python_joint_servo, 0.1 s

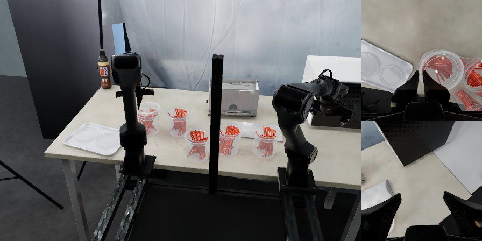R joints -35 55 -34 4 40 -6, 200 -428 193, 50 -30 -81, -52 -85 0, 100. L joints 13 87 -55 -1 60 1, 265 364 136, 10 0 -100, 25 -97 2, 10. Camera -966 -34 836, 85 14 -52, 16 -99 0
right.servo_j([-0.613, 0.964, -0.590, 0.069, 0.695, -0.107])
right.gripper.move(0.100)
left.servo_j([0.233, 1.516, -0.965, -0.011, 1.052, 0.015])
left.gripper.move(0.010)

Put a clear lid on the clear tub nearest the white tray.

left.servo_j([0.231, 1.525, -0.953, -0.010, 1.030, 0.012])
left.gripper.move(0.000)
